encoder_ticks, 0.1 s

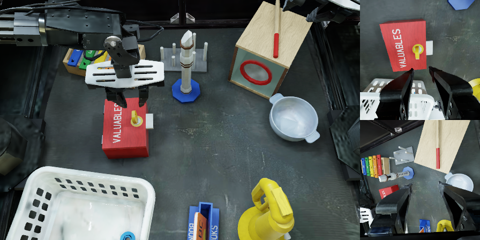R joints -19 -27 13 -19 81 87, 148 -211 332, 43 24 -87, -19 -92 -35, 45. L joints 10 0 13 0 75 -83, 53 121 166, 0 -2 -100, 2 -100 2, 26. Camera -296 21 770, 45 -1 -89, -2 -100 -1
1835,1740,2198,1831,2968,3043,45,2161,2053,2200,2047,2899,1109,26

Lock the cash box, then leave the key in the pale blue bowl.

1835,1740,2198,1831,2968,3043,45,2167,2067,2220,2050,2878,1110,26
